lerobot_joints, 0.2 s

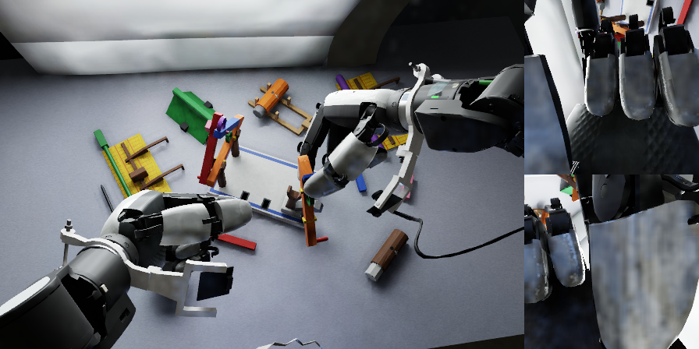R joints 0 -59 60 5 -43 -8, 376 -30 227, -45 81 -37, -77 -14 63, 18, tips 23 95 79, 27 54 85, 23 74 8, 40 72 -2, 58 70 -13. L joints 1 -33 19 31 60 -93, 332 60 269, 60 -80 6, 44 26 -86, 32, tips 35 -100 70, 36 -47 77, 15 -76 6, 30 -74 -6, 46 -72 -18. Camera 166 40 744, 40 -2 -92, -6 -100 0
{"right_j1.pos": -0.4, "right_j2.pos": -59.5, "right_j3.pos": 59.8, "right_j4.pos": 5.1, "right_j5.pos": -43.3, "right_j6.pos": -7.9, "right_grip.pos": 19, "right_thumb_x.pos": 23.3, "right_thumb_y.pos": 94.5, "right_thumb_z.pos": 78.9, "right_index_x.pos": 27.0, "right_index_y.pos": 54.1, "right_index_z.pos": 84.8, "right_middle_x.pos": 23.1, "right_middle_y.pos": 74.4, "right_middle_z.pos": 8.0, "right_ring_x.pos": 40.5, "right_ring_y.pos": 72.0, "right_ring_z.pos": -2.4, "right_little_x.pos": 57.7, "right_little_y.pos": 69.6, "right_little_z.pos": -13.0, "left_j1.pos": 1.4, "left_j2.pos": -32.9, "left_j3.pos": 18.7, "left_j4.pos": 31.2, "left_j5.pos": 60.0, "left_j6.pos": -93.3, "left_grip.pos": 32, "left_thumb_x.pos": 34.6, "left_thumb_y.pos": -100.1, "left_thumb_z.pos": 69.6, "left_index_x.pos": 36.2, "left_index_y.pos": -46.7, "left_index_z.pos": 77.4, "left_middle_x.pos": 14.9, "left_middle_y.pos": -75.9, "left_middle_z.pos": 5.7, "left_ring_x.pos": 30.1, "left_ring_y.pos": -74.2, "left_ring_z.pos": -5.6, "left_little_x.pos": 45.5, "left_little_y.pos": -72.4, "left_little_z.pos": -17.9}

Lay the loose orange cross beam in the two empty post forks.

{"right_j1.pos": -1.0, "right_j2.pos": -59.5, "right_j3.pos": 63.4, "right_j4.pos": 12.6, "right_j5.pos": -43.3, "right_j6.pos": -6.4, "right_grip.pos": 0, "right_thumb_x.pos": 23.3, "right_thumb_y.pos": 95.0, "right_thumb_z.pos": 79.0, "right_index_x.pos": 27.0, "right_index_y.pos": 54.0, "right_index_z.pos": 84.8, "right_middle_x.pos": 23.1, "right_middle_y.pos": 74.4, "right_middle_z.pos": 8.0, "right_ring_x.pos": 40.5, "right_ring_y.pos": 72.0, "right_ring_z.pos": -2.4, "right_little_x.pos": 57.7, "right_little_y.pos": 69.6, "right_little_z.pos": -13.0, "left_j1.pos": 1.5, "left_j2.pos": -32.7, "left_j3.pos": 18.7, "left_j4.pos": 31.1, "left_j5.pos": 59.8, "left_j6.pos": -92.9, "left_grip.pos": 30, "left_thumb_x.pos": 34.6, "left_thumb_y.pos": -100.1, "left_thumb_z.pos": 69.6, "left_index_x.pos": 36.2, "left_index_y.pos": -45.8, "left_index_z.pos": 77.7, "left_middle_x.pos": 14.9, "left_middle_y.pos": -75.9, "left_middle_z.pos": 5.7, "left_ring_x.pos": 30.1, "left_ring_y.pos": -74.2, "left_ring_z.pos": -5.6, "left_little_x.pos": 45.5, "left_little_y.pos": -72.4, "left_little_z.pos": -17.9}
